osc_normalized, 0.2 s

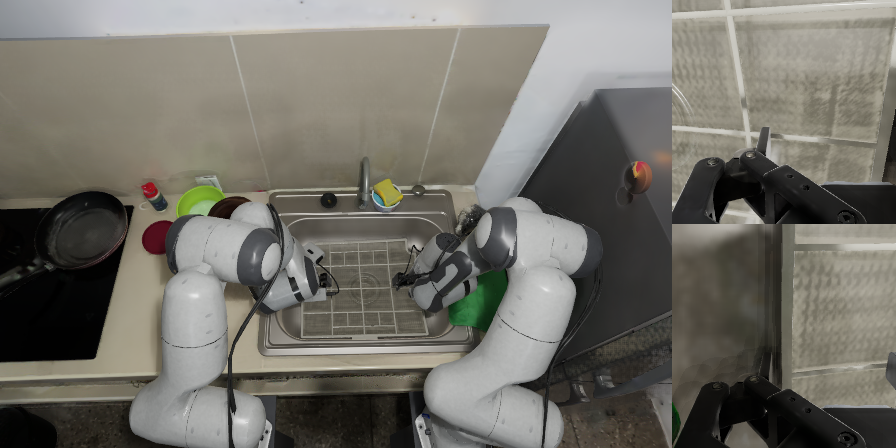R 416 -240 -108, 0 16 -99, 2 99 16, 87. L 420 88 -104, 0 -18 -98, 1 98 -18, 88. Camera -83 14 1208, 50 -1 -87, -3 -100 -1

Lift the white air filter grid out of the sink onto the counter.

[0.001, 0.025, 0.002, 0.000, 0.000, 0.000, -0.99, -0.001, -0.027, 0.000, 0.000, 0.000, 0.000, -1.00]
